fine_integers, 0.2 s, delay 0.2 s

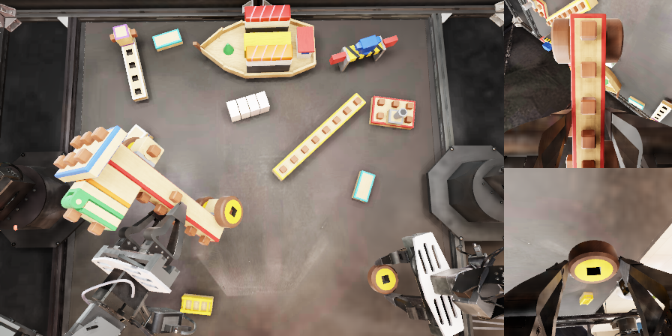R -160 -230 106, -13 34 -93, -98 -20 6, 51. L -30 133 234, 71 -45 -54, -1 76 -65, 31. Camera -29 15 697, 13 0 -99, -1 -100 0
-16009,-23024,10553,-22534,18514,4764,5080,-2981,13261,23394,-3538,22350,-8124,3114

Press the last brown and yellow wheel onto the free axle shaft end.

-11461,-15258,16531,-19702,19857,7012,1030,-2977,13270,23381,-3543,22354,-8132,0
